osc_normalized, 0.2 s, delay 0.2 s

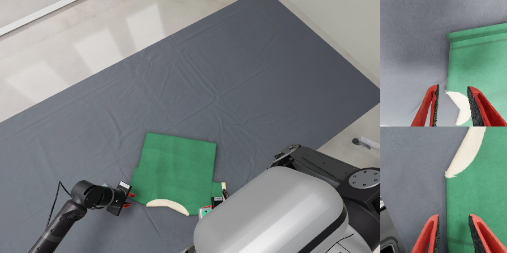R 155 41 43, 35 54 -77, 84 -54 1, 28. L 354 243 52, -22 -23 -95, 53 -85 9, 27. Camera 218 67 926, 27 -19 -94, -58 -82 0

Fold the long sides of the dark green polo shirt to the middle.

[0.005, 0.010, -0.003, 0.000, 0.000, 0.000, 0.45, -0.004, -0.006, -0.009, 0.000, 0.000, 0.000, 0.46]
